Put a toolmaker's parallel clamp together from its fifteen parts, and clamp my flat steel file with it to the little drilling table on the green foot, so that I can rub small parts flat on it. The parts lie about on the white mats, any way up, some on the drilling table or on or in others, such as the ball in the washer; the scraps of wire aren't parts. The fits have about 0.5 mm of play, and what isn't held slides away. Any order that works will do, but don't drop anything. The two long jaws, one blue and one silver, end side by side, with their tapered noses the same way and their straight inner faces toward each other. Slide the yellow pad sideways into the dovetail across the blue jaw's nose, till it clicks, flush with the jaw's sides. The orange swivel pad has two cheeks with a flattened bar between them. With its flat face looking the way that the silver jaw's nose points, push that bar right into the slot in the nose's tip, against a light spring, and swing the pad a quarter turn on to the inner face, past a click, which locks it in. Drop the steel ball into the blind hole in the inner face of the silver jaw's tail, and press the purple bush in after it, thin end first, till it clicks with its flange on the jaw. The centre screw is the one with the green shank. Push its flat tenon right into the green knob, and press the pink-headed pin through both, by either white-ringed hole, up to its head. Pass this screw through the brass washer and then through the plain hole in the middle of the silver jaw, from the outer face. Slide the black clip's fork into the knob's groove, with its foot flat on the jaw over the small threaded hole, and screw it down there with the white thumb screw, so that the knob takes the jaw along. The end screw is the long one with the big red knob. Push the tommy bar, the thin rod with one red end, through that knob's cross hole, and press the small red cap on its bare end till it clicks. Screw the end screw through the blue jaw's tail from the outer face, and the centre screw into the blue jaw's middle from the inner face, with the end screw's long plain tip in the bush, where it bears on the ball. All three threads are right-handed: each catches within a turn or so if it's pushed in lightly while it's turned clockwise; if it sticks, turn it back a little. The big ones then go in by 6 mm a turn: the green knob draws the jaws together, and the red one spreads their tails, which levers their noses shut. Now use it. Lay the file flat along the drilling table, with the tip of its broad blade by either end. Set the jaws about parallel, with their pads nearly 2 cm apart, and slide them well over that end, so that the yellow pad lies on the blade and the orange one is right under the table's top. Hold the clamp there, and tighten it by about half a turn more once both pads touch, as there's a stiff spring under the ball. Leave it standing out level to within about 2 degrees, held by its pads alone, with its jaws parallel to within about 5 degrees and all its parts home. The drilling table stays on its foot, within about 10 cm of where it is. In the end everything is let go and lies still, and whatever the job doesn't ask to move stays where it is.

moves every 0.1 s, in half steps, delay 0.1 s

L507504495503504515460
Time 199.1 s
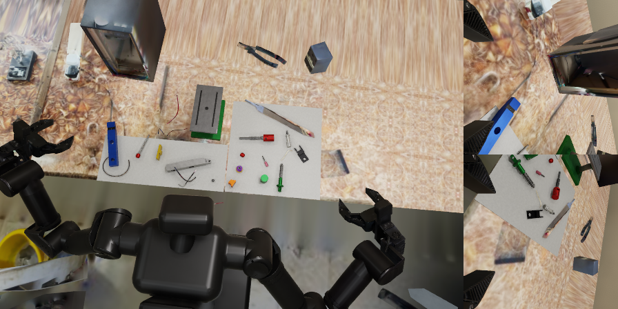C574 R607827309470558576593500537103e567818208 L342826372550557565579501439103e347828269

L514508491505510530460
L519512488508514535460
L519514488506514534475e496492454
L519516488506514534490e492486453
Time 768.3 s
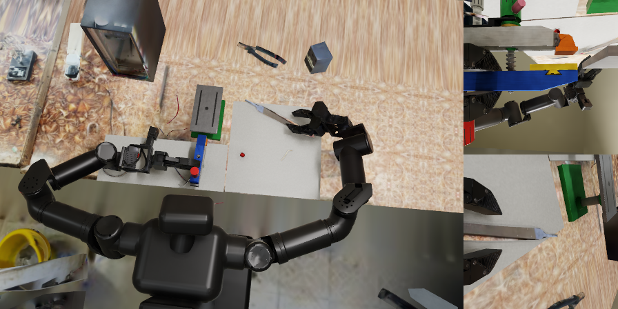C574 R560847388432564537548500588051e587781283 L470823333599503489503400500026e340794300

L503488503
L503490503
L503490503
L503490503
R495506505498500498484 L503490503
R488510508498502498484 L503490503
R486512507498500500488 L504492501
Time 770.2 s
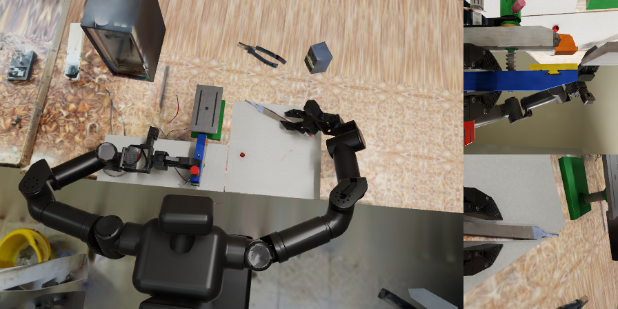C574 R554852391433565537549500587036e585782287 L470822333599501489501400501026e340794300

R498508502
R498508502
R498508502
R498508502
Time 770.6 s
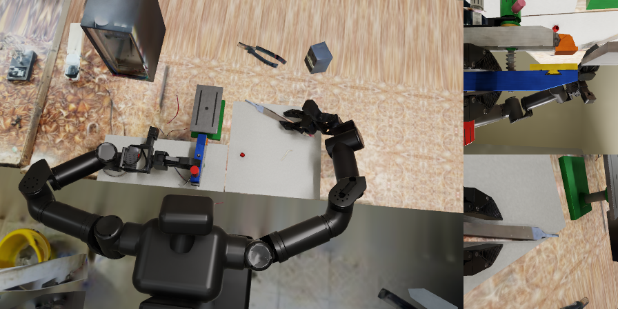C574 R553853391433565537549500587036e585783287 L470822333599501489501400501026e340794300

R496508501
R498506502
R500504500
R502504500
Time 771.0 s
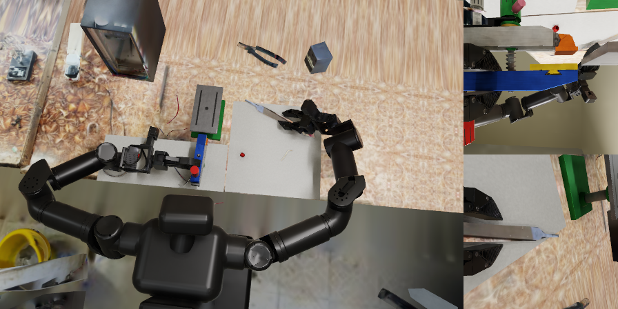C574 R552854392433565537549500587036e584783288 L470822333599501489501400501026e340794300

R504504501
R502502500
R502502498
hold
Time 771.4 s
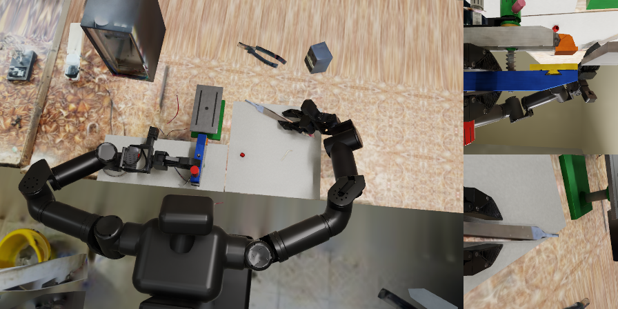C574 R552854392433565537549500587036e584783288 L470822333599501489501400501026e340794300

hold
R502504498
R502506498
R502506498
R502506498
R504506501
R504508501
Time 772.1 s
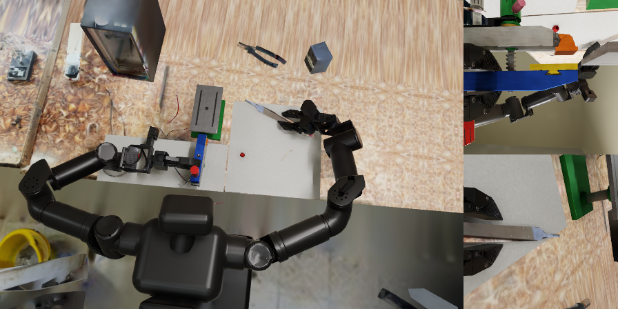C574 R552855392433565537549500587036e584783288 L470822333599501489501400501026e340794300

R502508498
R500500500
hold
hold
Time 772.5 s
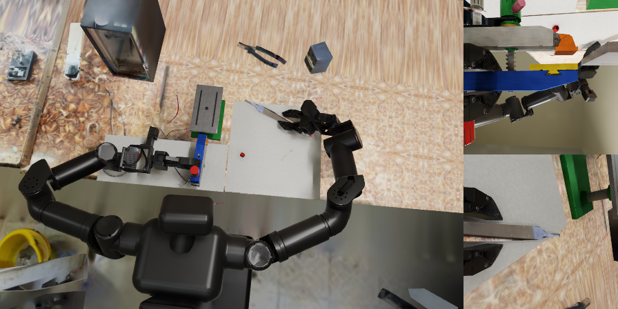C574 R552855392433565537549500587036e584784288 L470822333599501489501400501026e340794300

hold
hold
R500496498
R502492498
R504492499500500500464
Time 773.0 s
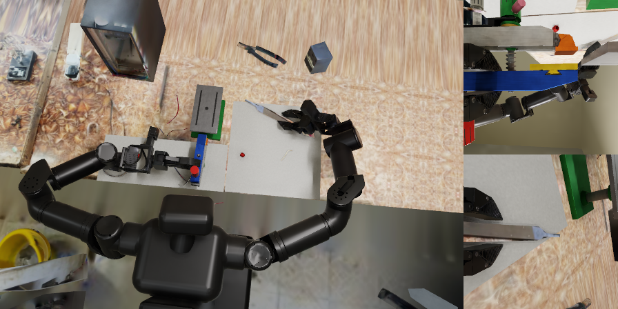C574 R552855392433565537549501587036e584783288 L470822333599501489501400501026e340794300

R506496499500500498464
R504500499500500500473
R504500499500500500473
R504500499500500500473
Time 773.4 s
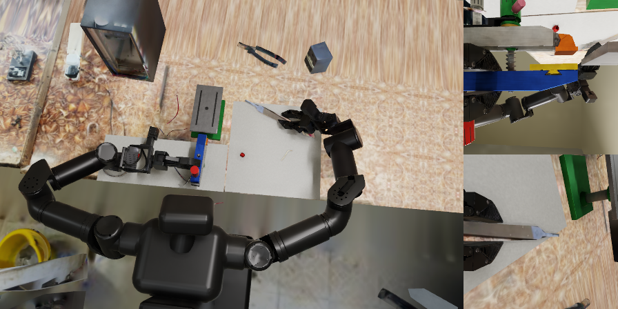C574 R552854392433565536548500588028e584782288 L470822333599501489501400501026e340794300

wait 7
R500454500
R500406500
R491372514504514501490
R482370523506526501490
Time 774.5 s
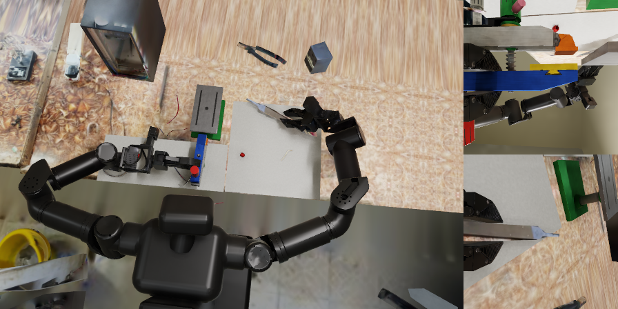C574 R553845391435566537551502586028e586778285 L470822333599501489501400501026e340794300

R464376521506532501490
R454384522506534501490
R440396519504532501490
R438406521504534499490
